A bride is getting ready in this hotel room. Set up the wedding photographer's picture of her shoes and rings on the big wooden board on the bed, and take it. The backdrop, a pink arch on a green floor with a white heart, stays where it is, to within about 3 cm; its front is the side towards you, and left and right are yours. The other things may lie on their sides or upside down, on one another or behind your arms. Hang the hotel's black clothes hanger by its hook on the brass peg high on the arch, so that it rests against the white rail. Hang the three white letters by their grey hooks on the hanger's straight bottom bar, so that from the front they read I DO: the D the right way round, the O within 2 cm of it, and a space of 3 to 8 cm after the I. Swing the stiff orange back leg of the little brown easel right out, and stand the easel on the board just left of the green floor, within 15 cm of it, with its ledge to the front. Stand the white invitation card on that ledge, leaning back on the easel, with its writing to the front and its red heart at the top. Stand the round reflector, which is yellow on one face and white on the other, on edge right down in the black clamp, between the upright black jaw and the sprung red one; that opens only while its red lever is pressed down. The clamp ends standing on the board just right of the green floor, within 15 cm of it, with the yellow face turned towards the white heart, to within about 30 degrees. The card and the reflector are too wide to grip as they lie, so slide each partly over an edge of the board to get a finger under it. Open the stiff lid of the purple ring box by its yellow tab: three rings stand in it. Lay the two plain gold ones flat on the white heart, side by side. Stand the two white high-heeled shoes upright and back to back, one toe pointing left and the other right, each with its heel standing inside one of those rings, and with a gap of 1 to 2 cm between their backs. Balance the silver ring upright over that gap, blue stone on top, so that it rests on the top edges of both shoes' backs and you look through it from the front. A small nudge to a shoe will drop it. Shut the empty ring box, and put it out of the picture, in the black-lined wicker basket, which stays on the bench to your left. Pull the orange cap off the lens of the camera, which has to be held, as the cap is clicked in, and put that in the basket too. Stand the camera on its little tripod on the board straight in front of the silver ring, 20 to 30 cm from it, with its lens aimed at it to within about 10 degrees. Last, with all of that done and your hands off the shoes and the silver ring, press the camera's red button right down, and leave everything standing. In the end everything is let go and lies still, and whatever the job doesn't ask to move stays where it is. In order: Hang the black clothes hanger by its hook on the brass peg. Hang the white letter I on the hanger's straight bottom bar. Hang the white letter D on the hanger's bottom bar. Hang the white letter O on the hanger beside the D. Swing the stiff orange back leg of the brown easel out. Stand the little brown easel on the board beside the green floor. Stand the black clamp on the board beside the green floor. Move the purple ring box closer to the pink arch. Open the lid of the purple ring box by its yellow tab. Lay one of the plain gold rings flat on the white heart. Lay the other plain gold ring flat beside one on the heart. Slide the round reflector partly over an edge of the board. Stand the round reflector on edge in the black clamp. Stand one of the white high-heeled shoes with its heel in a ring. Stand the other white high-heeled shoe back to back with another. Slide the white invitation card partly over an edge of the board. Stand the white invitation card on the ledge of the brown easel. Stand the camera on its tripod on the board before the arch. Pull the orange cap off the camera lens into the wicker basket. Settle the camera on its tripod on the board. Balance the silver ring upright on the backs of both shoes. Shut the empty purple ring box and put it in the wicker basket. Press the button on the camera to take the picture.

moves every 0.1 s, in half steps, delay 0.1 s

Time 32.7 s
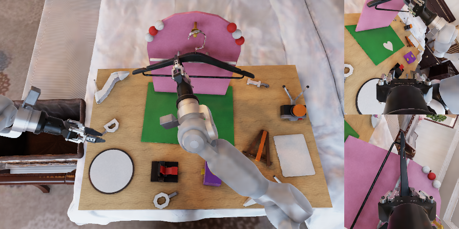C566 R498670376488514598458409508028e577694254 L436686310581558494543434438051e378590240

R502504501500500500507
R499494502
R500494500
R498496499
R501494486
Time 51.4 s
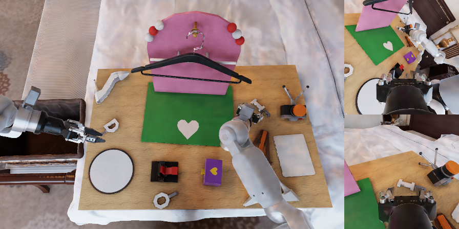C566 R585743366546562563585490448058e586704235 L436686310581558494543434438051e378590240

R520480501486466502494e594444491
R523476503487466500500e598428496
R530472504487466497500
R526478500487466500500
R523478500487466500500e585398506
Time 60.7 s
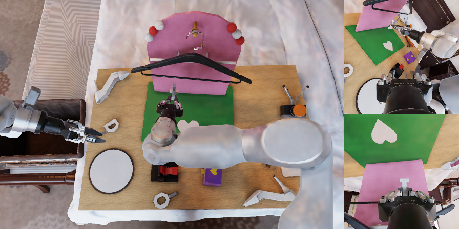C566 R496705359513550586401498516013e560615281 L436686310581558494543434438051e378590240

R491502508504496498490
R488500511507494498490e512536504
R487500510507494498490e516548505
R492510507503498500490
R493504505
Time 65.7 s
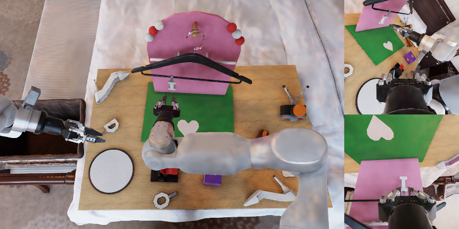C566 R492703359509545589401499511022e569636282 L436686310581558494543434438051e378590240

R499494492
R500496497
Re494490501
Re494490501
hold
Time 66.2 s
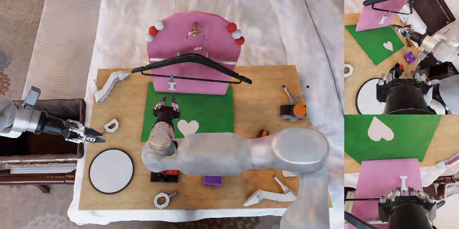C566 R492702358509545589401498511022e569635282 L436686310581558494543434438051e378590240

hold
hold
hold
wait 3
L493514509509498502500
L484526518515496504500
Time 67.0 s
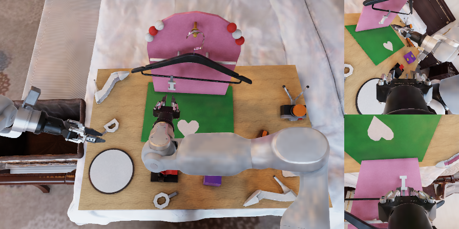C566 R492702358509545589401498511022e569635282 L436686311581558495543435437051e377590240

L474544523522492505521
L470554528526492506521
L482538513516494502515
L483538515516496502500
L476550527522494505500
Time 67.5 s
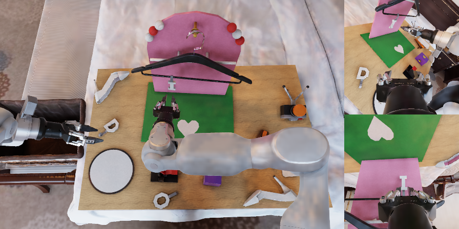C566 R492702358509545589401498511022e569635282 L430696316578561511549450429072e373596236

L474556523519494505500e474546484
L477558520518494504500e473550486
L476558527520494503500
L471560523520494503500
L473560524520494503500
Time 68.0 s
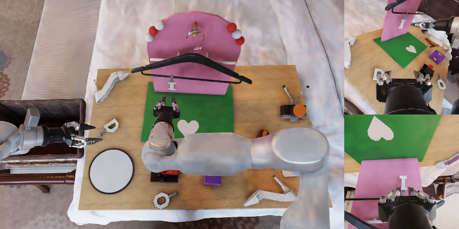C566 R492702358509545589401498511022e569635282 L424711323575561526554466423072e367607233

L473564524519492505500
L476562524519492505500
L477558523520494503500
L479550519516494502500e480578474
L482542516513494503500
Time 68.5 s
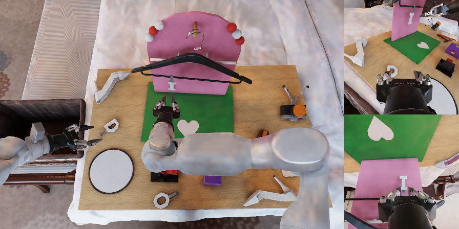C566 R492702358509545589401498511022e569635282 L418727328570559541559483421072e363621230

L487530520514496501500
L490518513508498499500
L490514510506496499500
L491514511506496502500e499540479
L493514509507496501500
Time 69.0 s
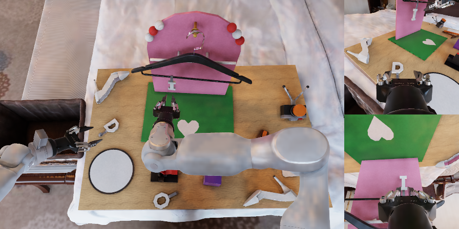C566 R492702358509545589401498511022e569635282 L415734331568556547561491422072e360637223

L494512508506498499500
L494512508504498501500
L494512508506498499500
L493514505504498501500
L495512503e501512496
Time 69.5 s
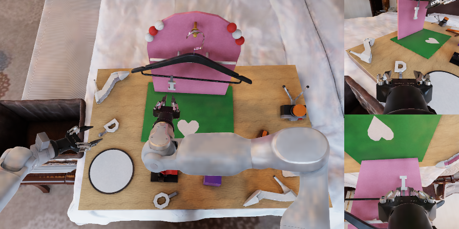C566 R492702358509545589401498511022e569635282 L414737332567554551563495422072e360645219

L498504503
hold
hold
hold
L512514514
L524526527503500500500
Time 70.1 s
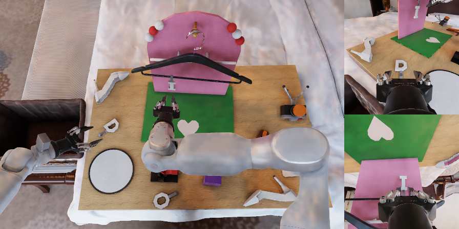C566 R492702358509545589401498511022e569635282 L414739333567554551563496422072e361648219

L522516520
L518512519
L517516521
L523518519
L518514516
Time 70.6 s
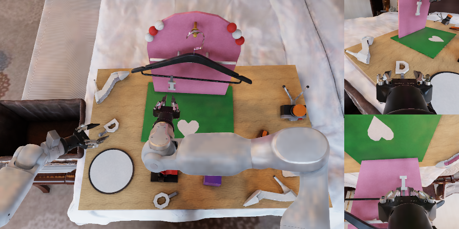C566 R492702358509545589401498511022e569635282 L419743338567553552563497422072e364662219

L511510512
L509510507
L509510507
L512510507
L509508507
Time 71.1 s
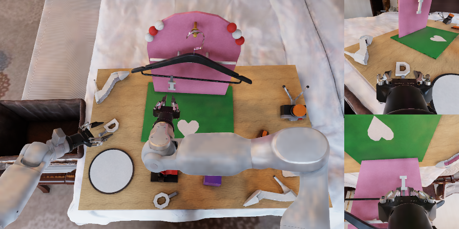C566 R492702358509545589401498511022e569635282 L422746341567553552563497422072e366667220

L511510506
L508508503
L504504501500500500464
L500502500500500500464
L500500500500500500474
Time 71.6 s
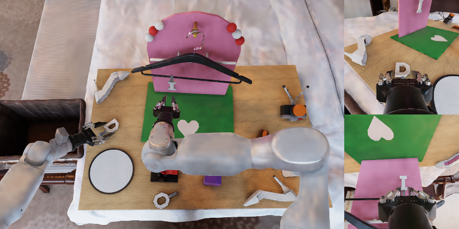C566 R492702358509545589401498511022e569634282 L424747342567553552563497422055e367670221

L500500500500500500490
L500500500500500500490
L500500500500500500490
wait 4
R501492506503496492500 L503486500
R500484510507492485500 L503470500
R500476513512486479500 L513450500495496496490
R502472514513482474500 L524442496491494493490
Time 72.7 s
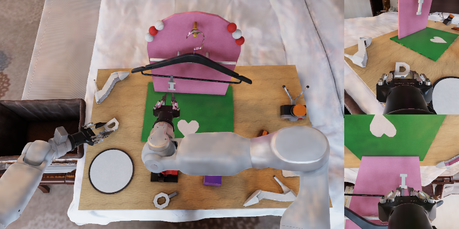C566 R492700359508541591400505507022e569632282 L424744342567553552564495423047e366667221

R505474507513484474540 L540440491489492488490
R509472502511484476540 L547444489484490488490
R508482496508488481539 L541458487487494490490
R512482494509490482520e517494495 L544458489489492488490
R514482488511488480509e522496495 L550458486483488486490
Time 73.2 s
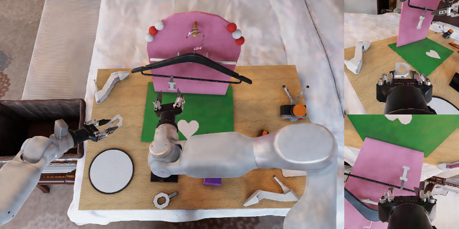C566 R492694360502531595403525494066e569625281 L433731341568553551569480430047e363660220

R517492485506490482500 L552454485486492486490
R518490481508490481500 L553454488487492487490e499500494
R517484478511488480500 L555456485483490486490e500502497
R519486477509488482500e530496491 L560454486486490486490
R522488472508488481500e537502489 L558456485486490486490
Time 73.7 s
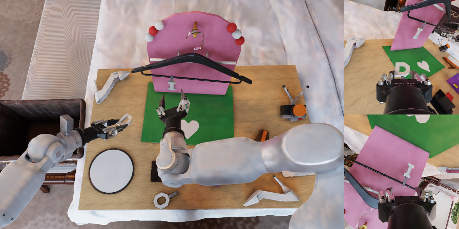C566 R495690355496523597410542487071e573622280 L445720338569552551572461443047e363659219

R525494466508488481500 L562456483484490485490e497488510
R523494465509488482500 L560458486486490486490e496478515
R524492463509488482500 L559460483486492489490
R525492459509488479500e540504485 L563462481484492488490
R525494459509488479500e545512485 L564460484486492486490
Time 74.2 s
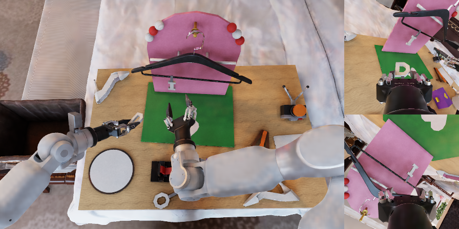C566 R500687346488516598421558481071e579619277 L459710335570551551572444458047e363658221

R529502451506490482500 L565460483484490485490e501494521
R529502447508488481500 L566460481484490485490e500490526
R527498450508488481500e542506482 L558466482486492489490
R531500445508488481500e551518477 L562466483486490486490
R534506438508488481500 L566464484484488485490e514528527
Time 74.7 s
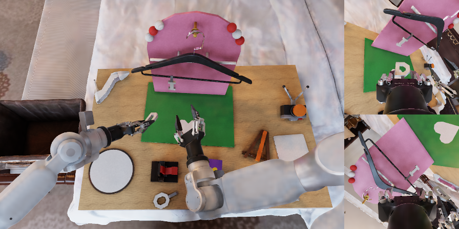C566 R505686334478510597436573478071e589620273 L474701332571550551567430475047e365662225

R530508442506490482500 L562466483486492486490e513520528
R528504443509490482500e560532469 L559468483486492486490
R531504438509488482500e575544457 L562470483482488484490
R536518442502492484500 L558472482486490486490
R530512450504494485500 L561474482484490485490
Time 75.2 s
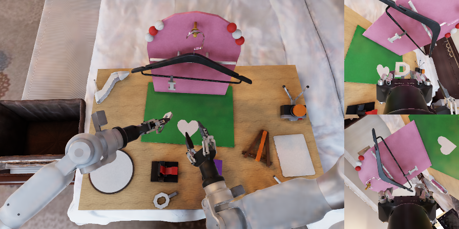C566 R512686319469507595451585478071e601625266 L488694329571548551559419493047e370672232

R523504455506492487500e547524463 L562474483482490484490
R520508465503496490500e550528460 L554478484487494487490
R517508485 L543484488489492488490
R505506497 L538488487487492487490
Re528528474 L535490485487494490490
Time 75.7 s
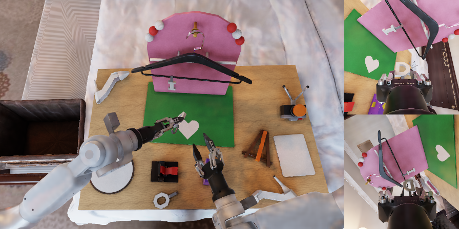C566 R515687311465507594460589479071e610630260 L500689326572546552548413510047e378681239

Re535534466 L527492491491496493490
R510502503 L521492493497498495490
R506500502 L515496494495498496490
Re523524475 L516496492495498496490e519522505
Re528530468 L516496492494496495490e522524505
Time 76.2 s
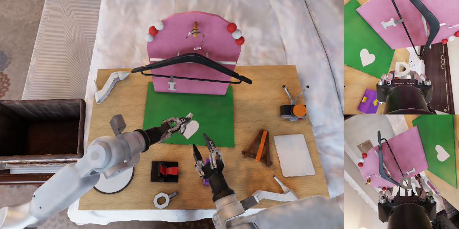C566 R515687311465506593460589479071e613633257 L506687325572545552543411517047e382686242

R507502501 L515496494494496495490
L515496494494498495490
L512496494
Re517520478 L505498497
Re515518481
